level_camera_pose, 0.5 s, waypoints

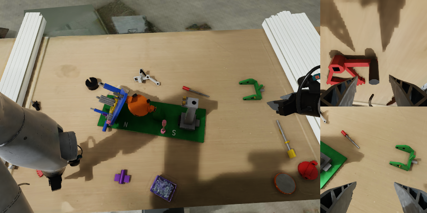R 360 522 290, -22 82 53, 92 0 39, 50. L -380 710 96, -44 89 -12, 33 4 -94, 42. Camera 757, 0 89 46, 100 0 0
R590631322478582553592500539050 L405678274456589488533504406042

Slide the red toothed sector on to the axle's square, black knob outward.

L403681273457589488533503406000
